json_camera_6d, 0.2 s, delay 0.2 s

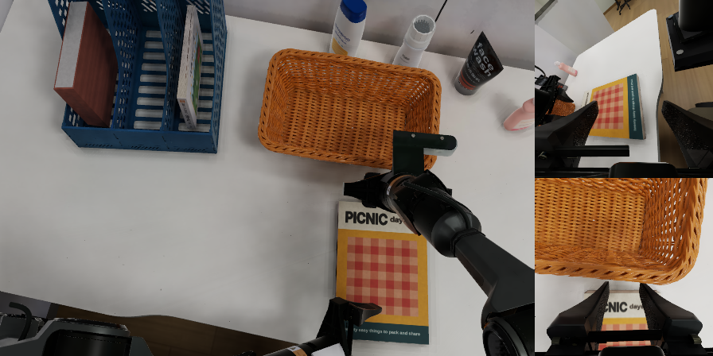R 201 17 920, 3 -6 100, 100 7 -2, 46. L 150 246 824, 78 -7 62, -7 98 20, 100. Camera 937, 0 -31 -95
{"right": {"position": [0.201, 0.017, 0.920], "rotation": [0.067, -0.996, -0.060, 0.997, 0.068, -0.022], "gripper": 0.046}, "left": {"position": [0.150, 0.246, 0.824], "rotation": [0.618, 0.199, -0.761, -0.069, 0.977, 0.200], "gripper": 0.100}}

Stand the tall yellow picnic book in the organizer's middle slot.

{"right": {"position": [0.201, 0.023, 0.950], "rotation": [0.071, -0.996, -0.059, 0.997, 0.072, -0.022], "gripper": 0.046}, "left": {"position": [0.150, 0.258, 0.869], "rotation": [0.618, 0.197, -0.762, -0.067, 0.978, 0.198], "gripper": 0.100}}
